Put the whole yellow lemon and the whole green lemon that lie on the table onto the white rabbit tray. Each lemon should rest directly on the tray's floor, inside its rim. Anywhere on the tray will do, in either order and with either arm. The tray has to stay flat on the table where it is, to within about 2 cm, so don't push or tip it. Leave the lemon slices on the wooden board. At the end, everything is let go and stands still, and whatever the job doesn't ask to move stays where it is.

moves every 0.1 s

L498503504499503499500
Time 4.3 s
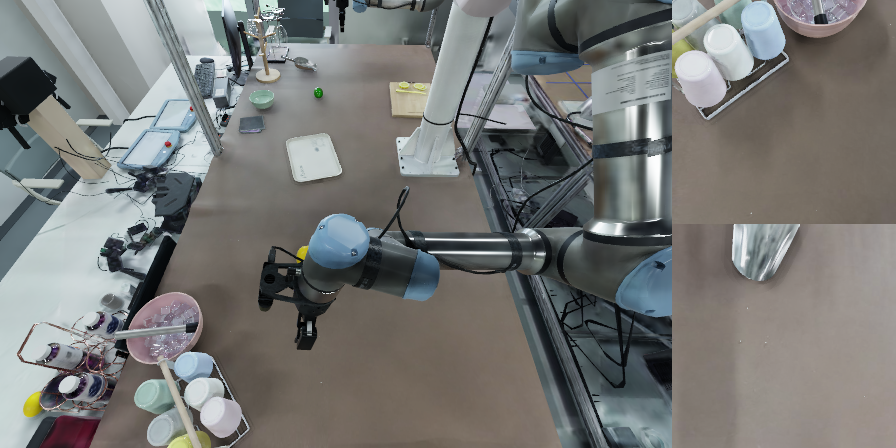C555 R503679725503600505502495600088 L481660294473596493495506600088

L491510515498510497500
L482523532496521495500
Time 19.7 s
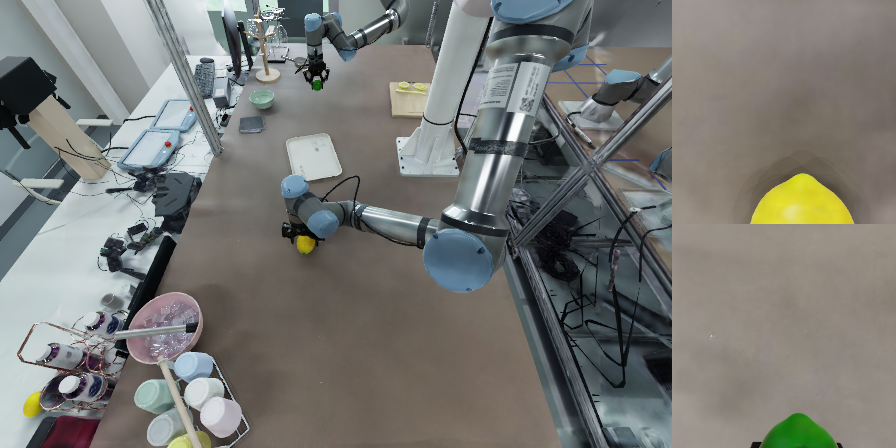C555 R470710621500600500401500484050 L471728385500600501600500491088

hold
hold
L500501499499500500460
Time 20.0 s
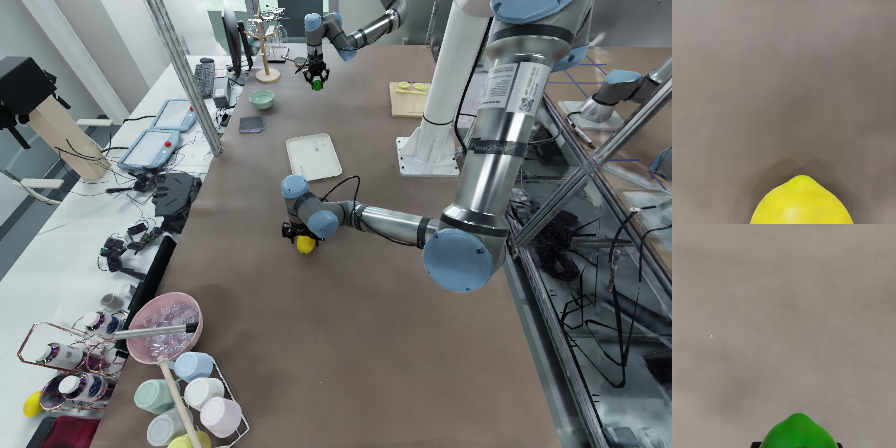C555 R470710621500600500401500484050 L471728385500600500600500491088

L500501499499500500460
L500500499499500500460
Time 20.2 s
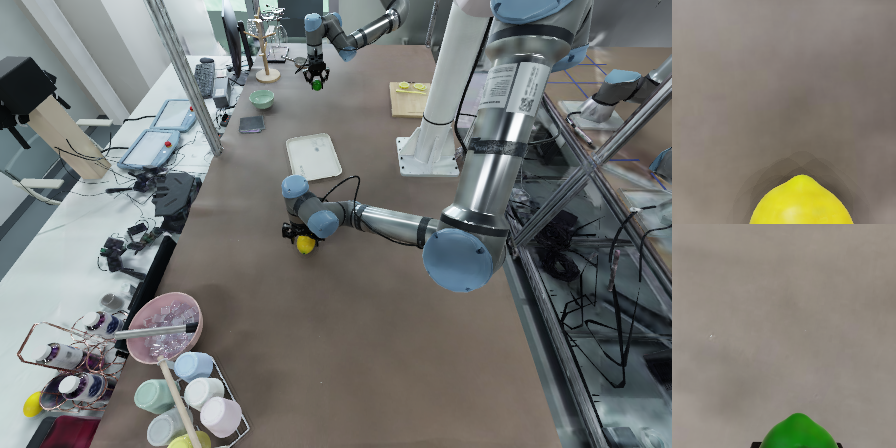C555 R470710621500600500401500484050 L471728384500600500600500491081

hold
L500500500500501500460
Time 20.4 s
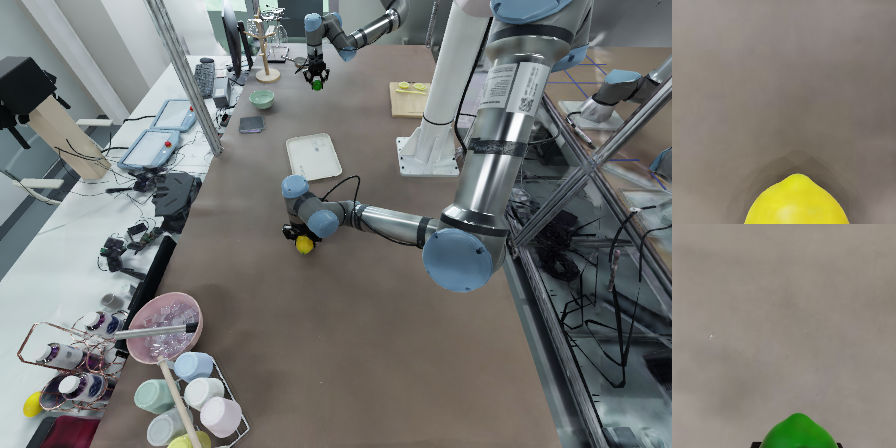C555 R470710621500600500401500484050 L471729384501600500600499491063

L500498500500501500460
L500498500501500500460
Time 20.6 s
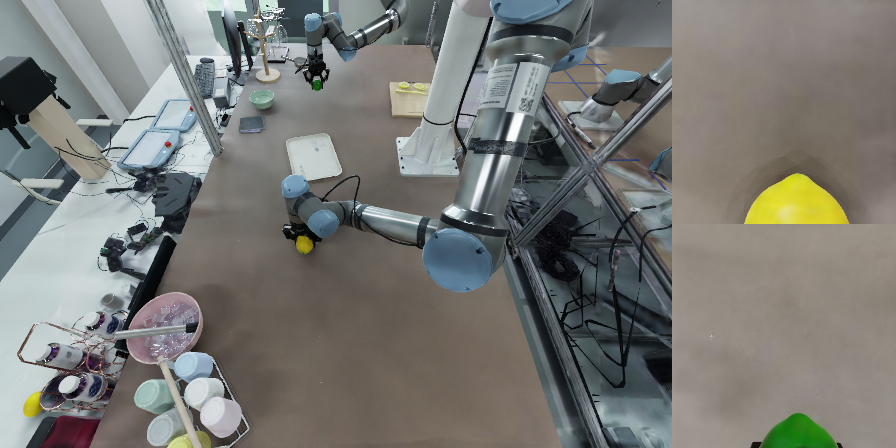C555 R470710621500600500401500484050 L471728384501600500600499490062

L500498500501500500460
L500479506501500500460
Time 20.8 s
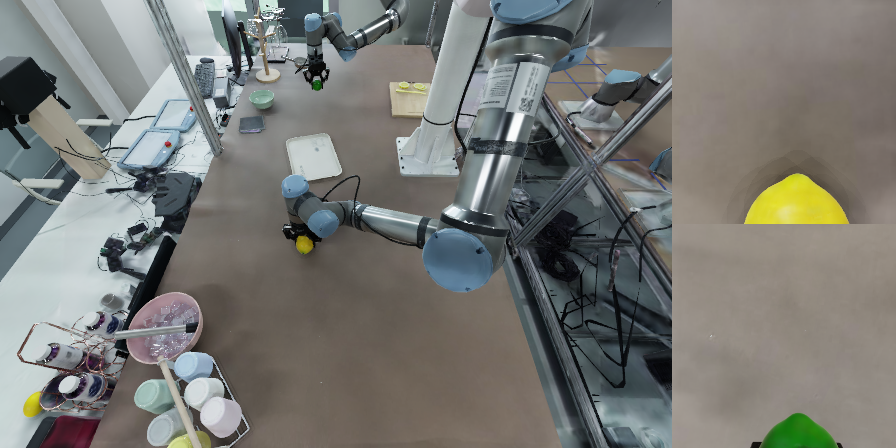C555 R470710621500600500401500484050 L471728384501600500600499490062

L501460512
L501447527
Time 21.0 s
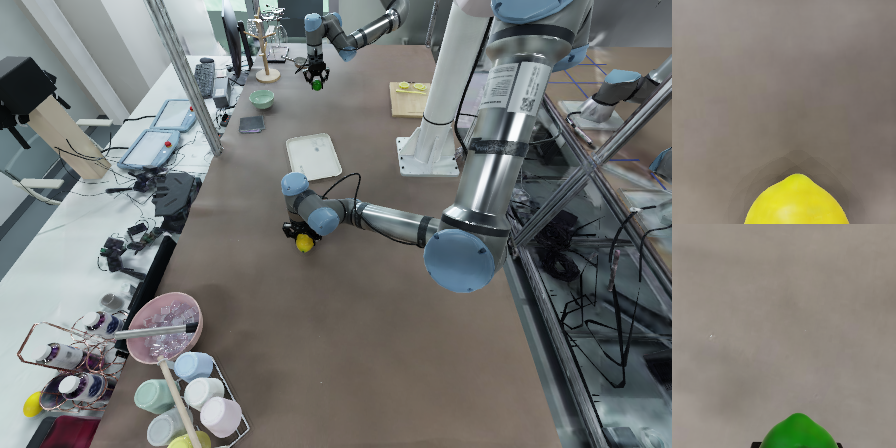C555 R470710621500600500401500484050 L472725386501600500600499490062

L501441540
L501454535
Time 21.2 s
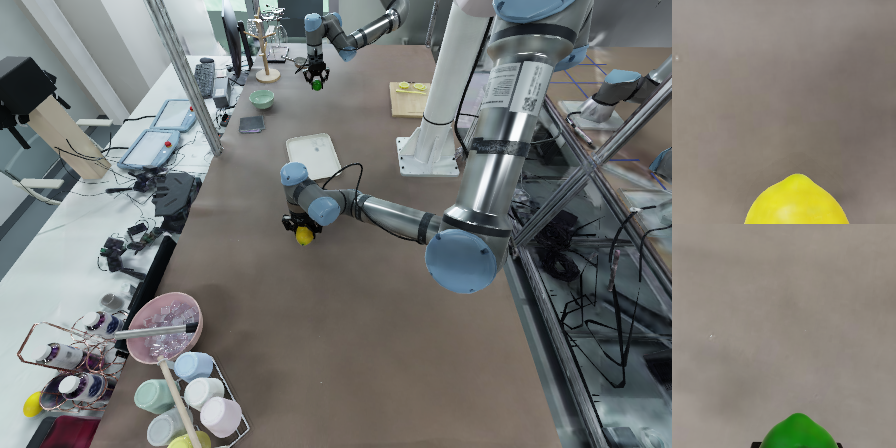C555 R470710621500600500401500484050 L472718390501600500600499490062

L500467527
L500480516
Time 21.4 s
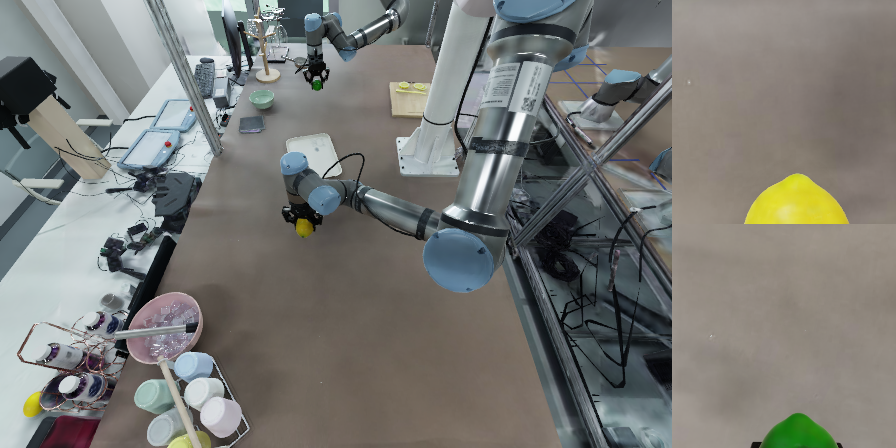C555 R470710621500600500401500484050 L472714393501600500600499490062

L499489508
L499494504
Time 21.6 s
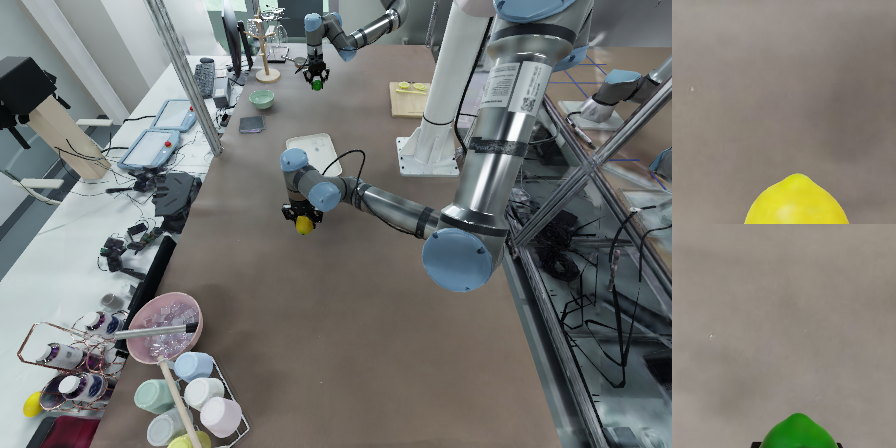C555 R470710621500600500401500484050 L472713394501600500600499490062

L499496502
L499497501
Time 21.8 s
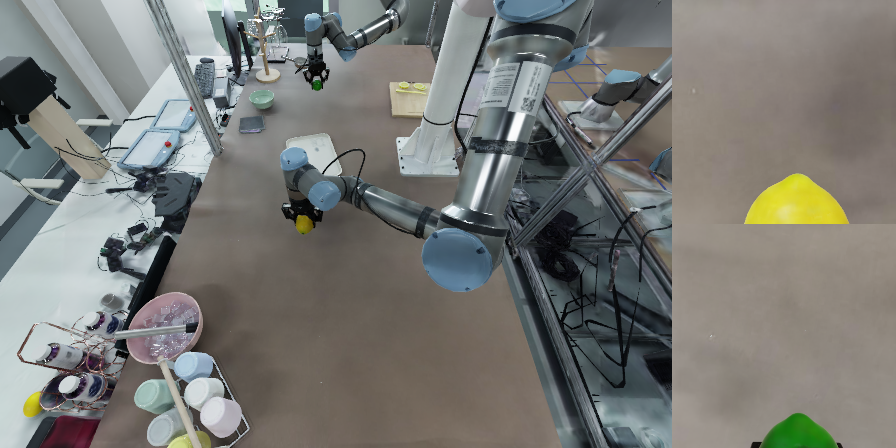C555 R470710621500600500401500484050 L472712395501600500600499490062

hold
hold
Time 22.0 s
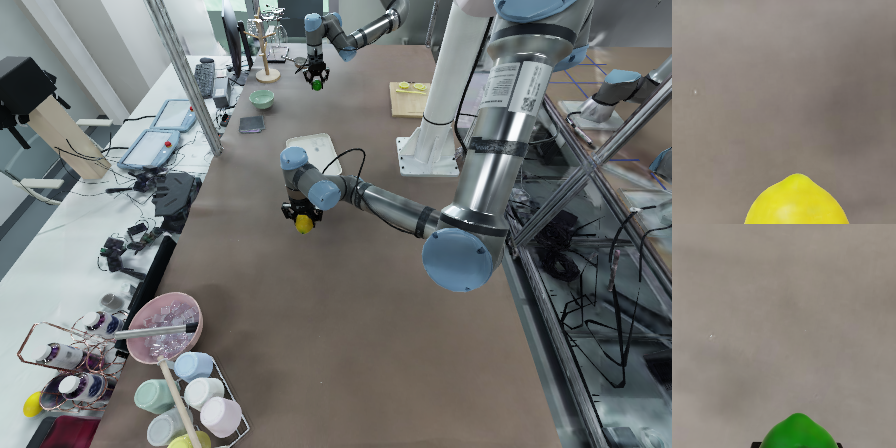C555 R470710621500600500401500484050 L472712395501600500600499490062

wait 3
L498503510
L491509537
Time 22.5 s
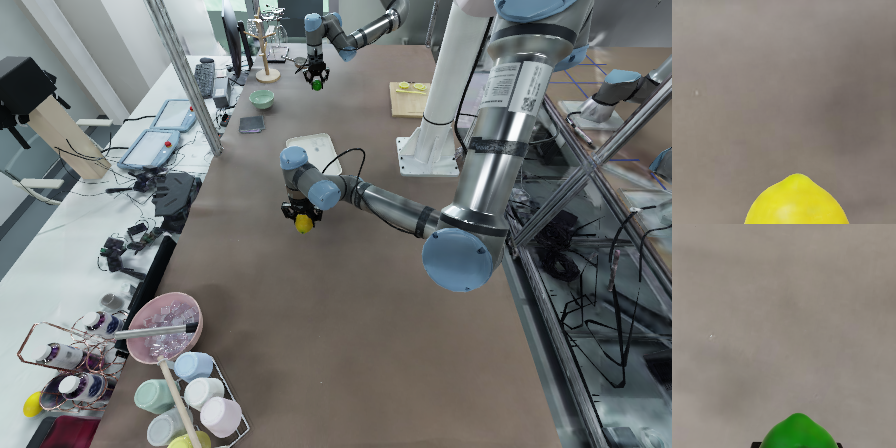C555 R470710621500600500401500484050 L471711396500600501600500490062

L484515578499500500490
L481521625
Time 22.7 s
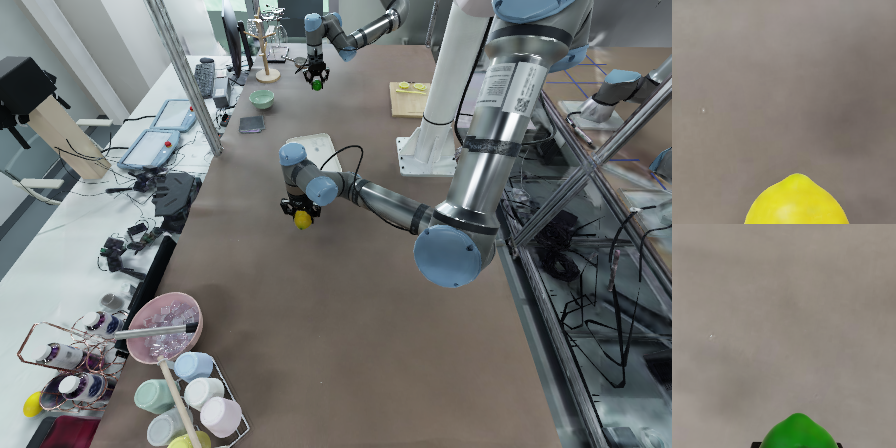C555 R470710621500600500401500484050 L469713403500600501600500490062

L485518611
L490517645
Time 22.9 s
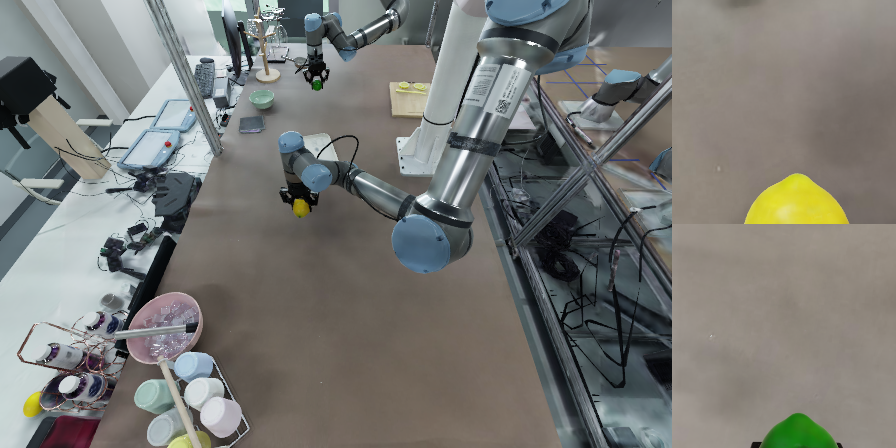C555 R470710621500600500401500484050 L466715418500600500600500490062

L496512611
L503509642
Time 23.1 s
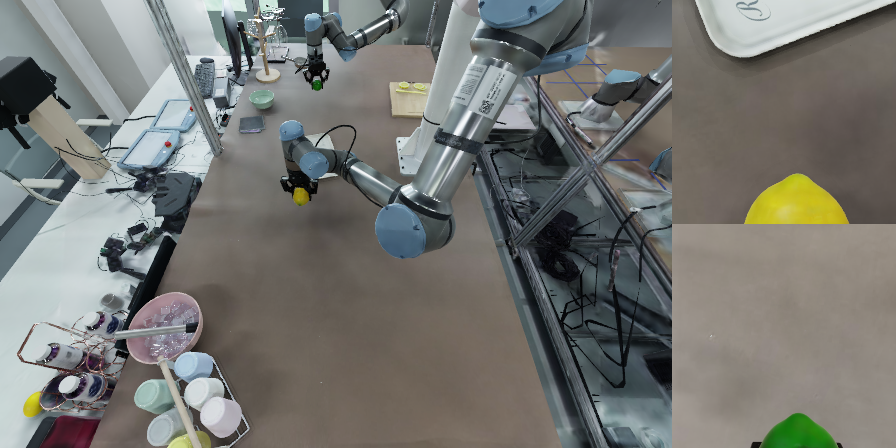C555 R470710621500600500401500484050 L465717434500600500600500490062

L505506610
L514502638
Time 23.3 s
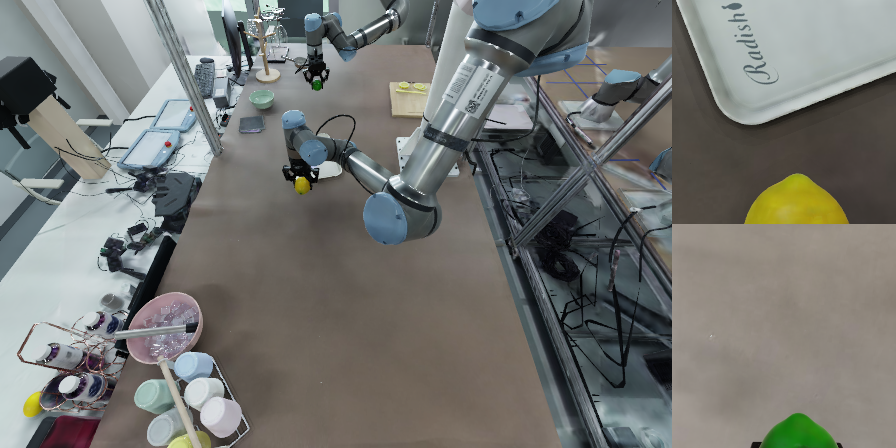C555 R470710621500600500401500484050 L465717449500600500600500490062

L514500606
L522495624
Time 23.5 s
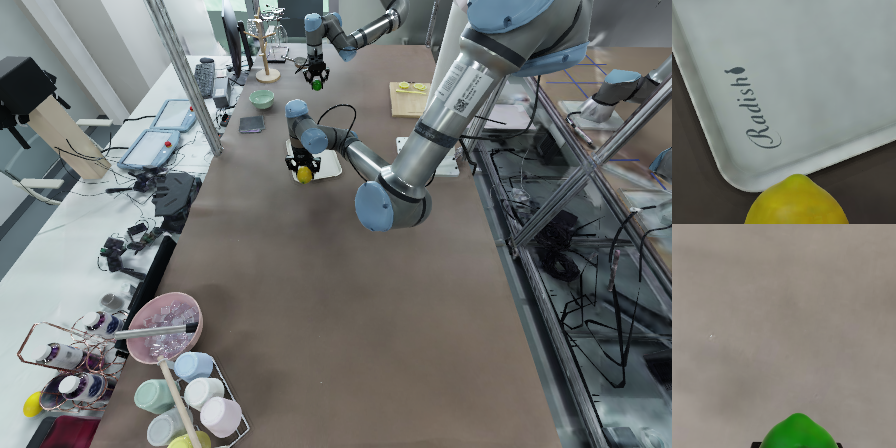C555 R470710621500600500401500484050 L466717463500600500600500490062

L527491625
L523492599
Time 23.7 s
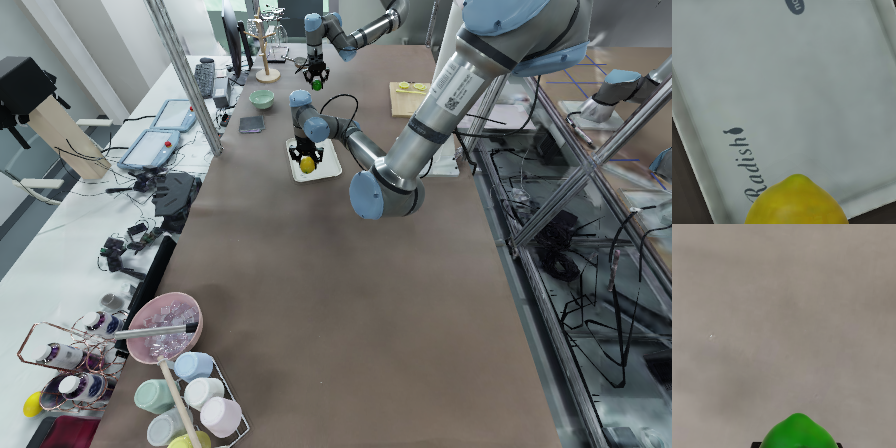C555 R470710621500600500401500484050 L469716478500600500600500490062

L522492581
L515495551
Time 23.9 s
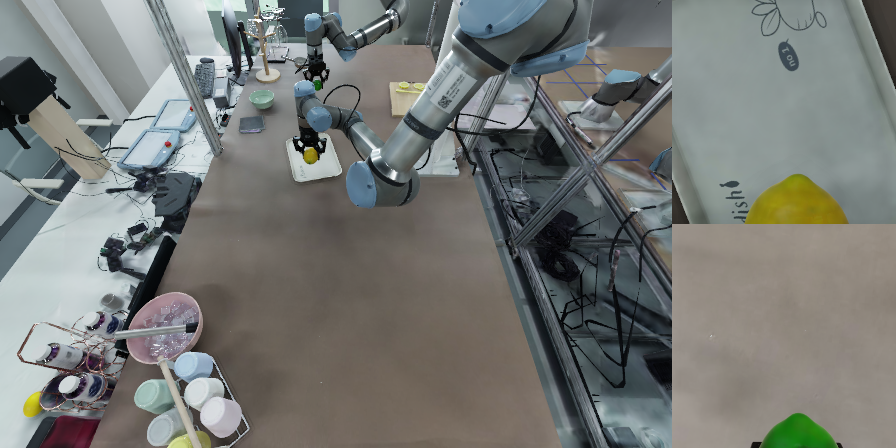C555 R470710621500600500401500484050 L471715488500600500600500490062

L510498530
L506500516
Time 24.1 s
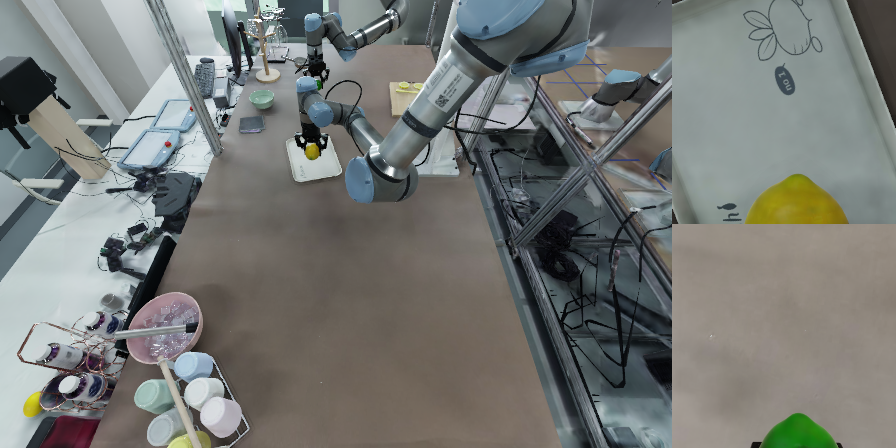C555 R470710621500600500401500484050 L472715493500600500600500490062

L504501508
L503501504
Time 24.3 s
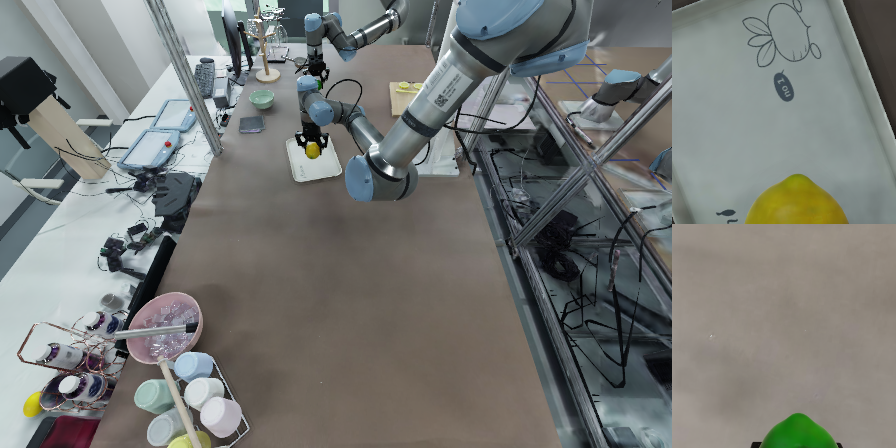C555 R470710621500600500401500484050 L473715494500600500600500490062

L502501502
hold
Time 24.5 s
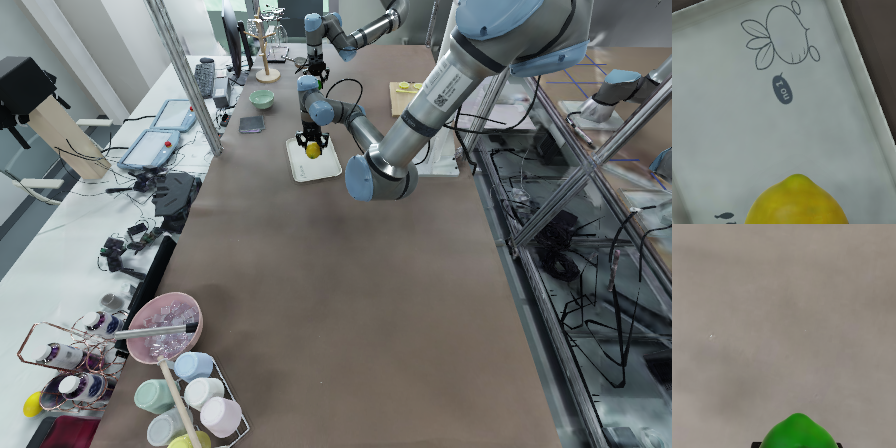C555 R470710621500600500401500484050 L473715494500600500600500490062

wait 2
L500506499
L500512498
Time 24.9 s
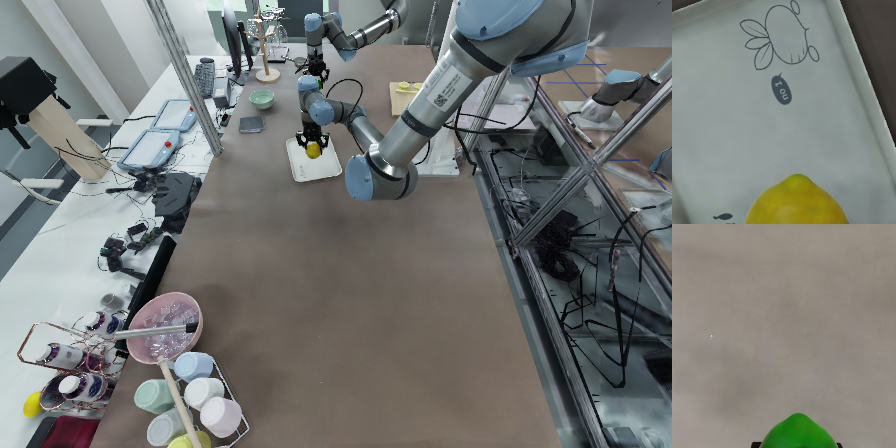C555 R470710621500600500401500484050 L473715495500600500600499490062

L499518498
L499522498
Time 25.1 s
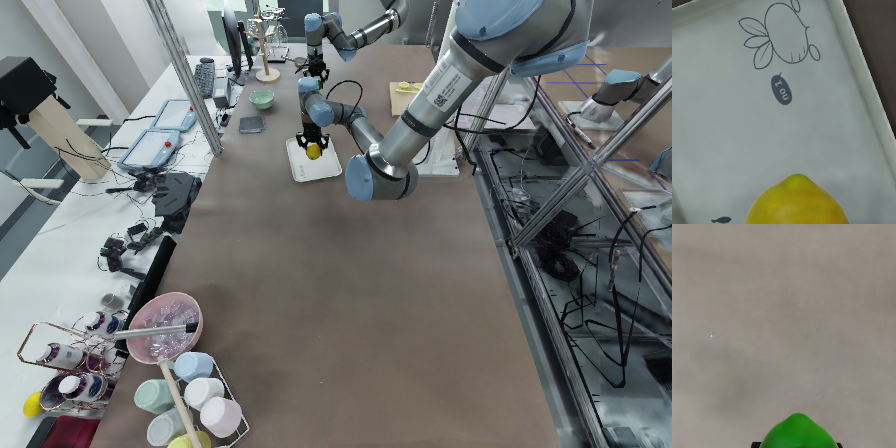C555 R470710621500600500401500484050 L473717495500600500600500490062

L499524498
L500525498
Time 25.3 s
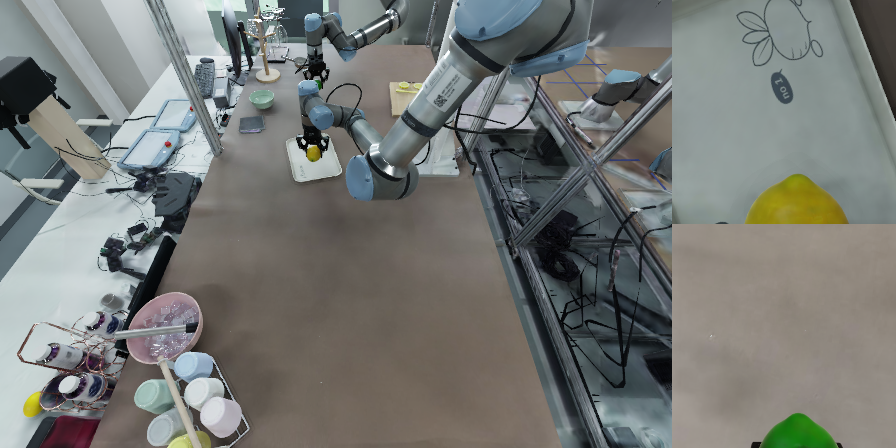C555 R470710621500600500401500484050 L473720494500600500600500490062

L500524498
L500521499
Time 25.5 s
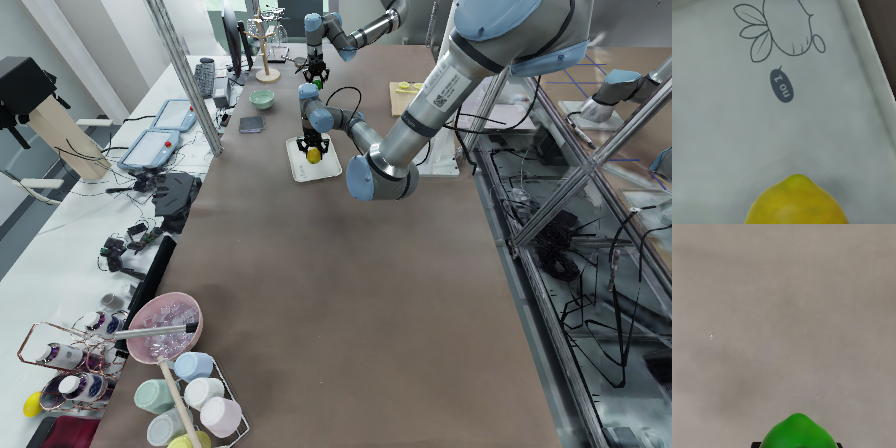C555 R470710621500600500401500484050 L473723494500600500600499490062

L500519499
L499515499
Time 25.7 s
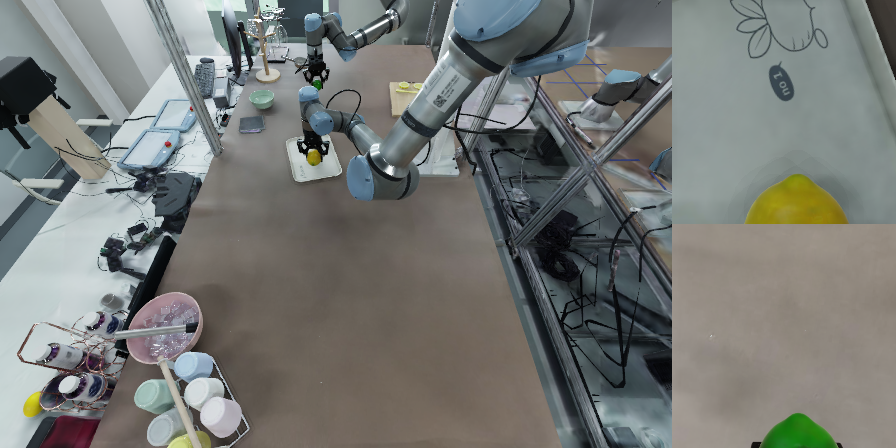C555 R470710621500600500401500484050 L473725494501600499600499490062

L499511500
L499506500501500501527
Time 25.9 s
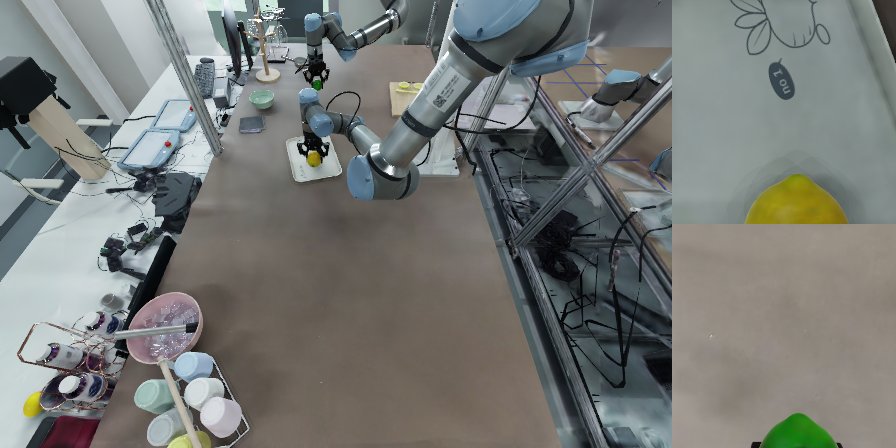C555 R470710621500600500401500484050 L473727494501600499600499490062

L500503500501500501527
L500501500501500500527
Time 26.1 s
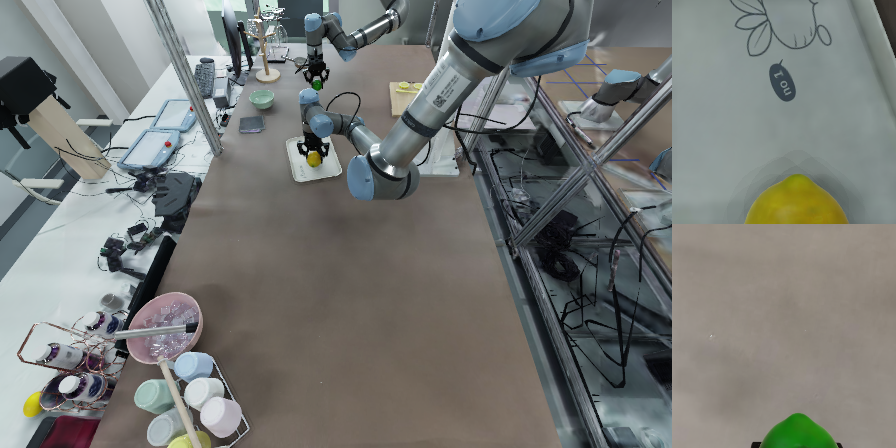C555 R470710621500600500401500484050 L473727494500600500600500490063

L500501499500500500527
L500479499500500500524
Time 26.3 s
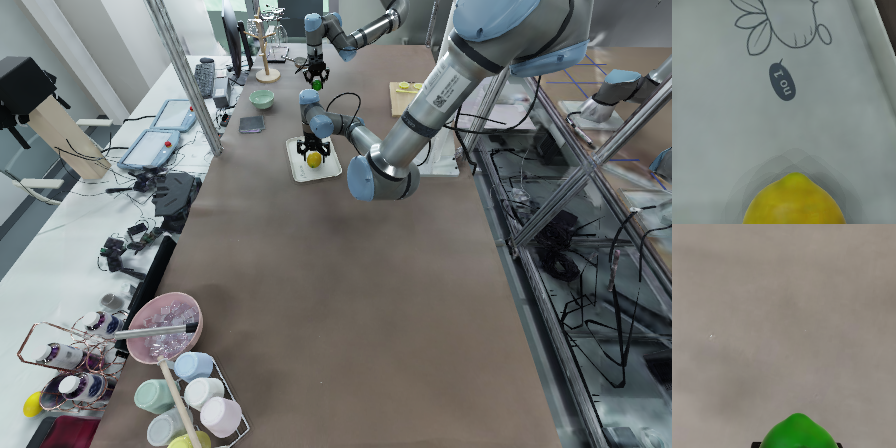C555 R470710621500600500401500484050 L473727494500600500600500490085

L500458499500500500506
L499438488
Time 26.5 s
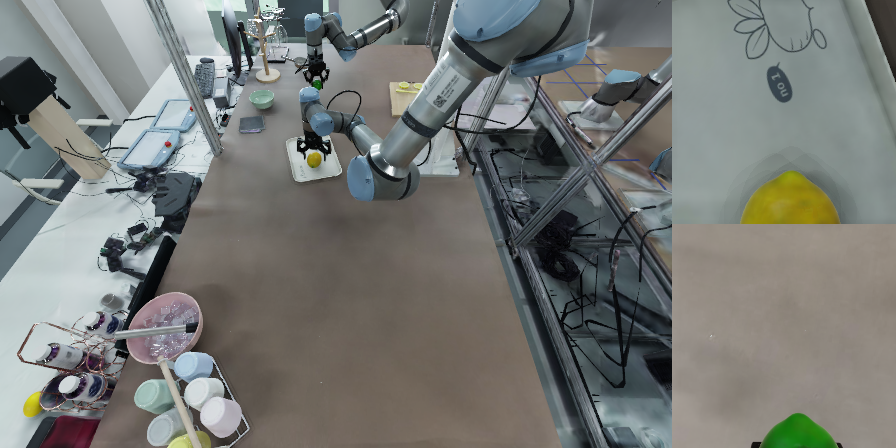C555 R470710621500600500401500484050 L474724494500600500600500490088

L497424476
L497424458
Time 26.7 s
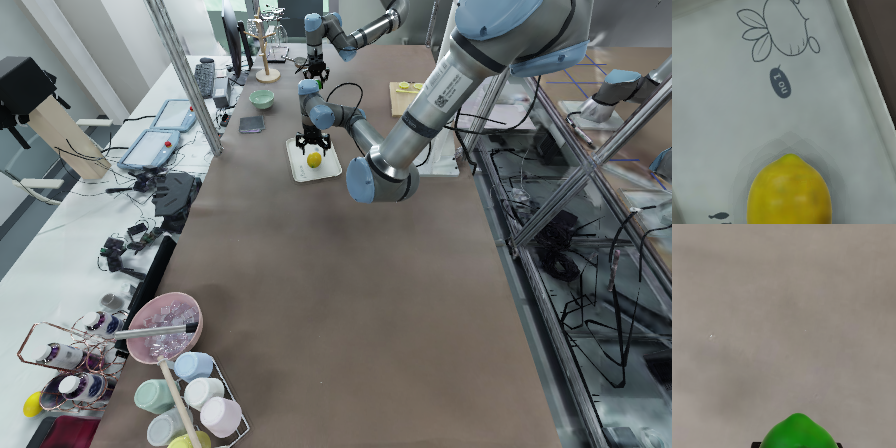C555 R470710621500600500401500484050 L473715492500600500600500490088

L497427443
L497446451
